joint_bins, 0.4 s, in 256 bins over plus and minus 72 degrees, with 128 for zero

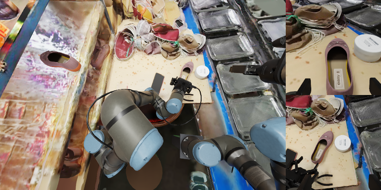R joints -72 -53 -110 -78 84 16, 370 -359 437, 51 3 -86, 0 -100 -3, 88. L joints -135 -125 -117 26 109 -13, 458 -214 112, 78 -33 -53, -39 -92 0, 88. Camera 105 9 869, 27 7 -96, 10 -99 -5

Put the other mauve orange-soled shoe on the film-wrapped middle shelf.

128 128 128 128 128 128 255 129 115 136 134 127 129 255
